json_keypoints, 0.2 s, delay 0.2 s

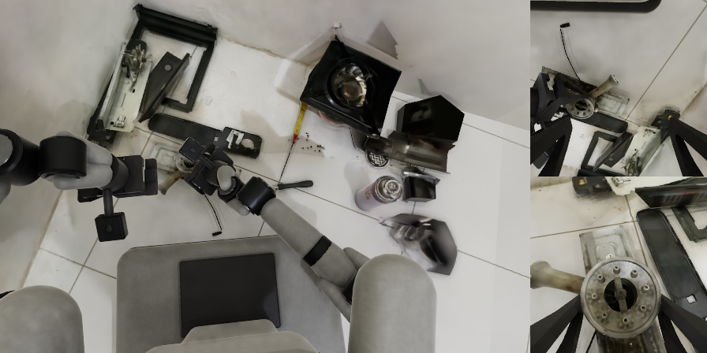R 393 73 107, 44 61 -66, 80 -59 -1, 65. L 303 180 276, -1 -3 -100, -3 100 -3, 89. Camera 142 -18 937, 24 -10 -97, -9 -99 8
{"right": {"points": [340.2, -0.2, 185.7, 359.3, 98.4, 107.5, 427.5, 47.9, 106.6]}, "left": {"points": [304.3, 182.9, 396.4, 301.1, 234.4, 275.0, 304.7, 125.1, 277.9]}}

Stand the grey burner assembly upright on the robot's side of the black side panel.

{"right": {"points": [342.2, 16.8, 159.8, 377.7, 104.1, 82.2, 413.4, 78.1, 81.9]}}
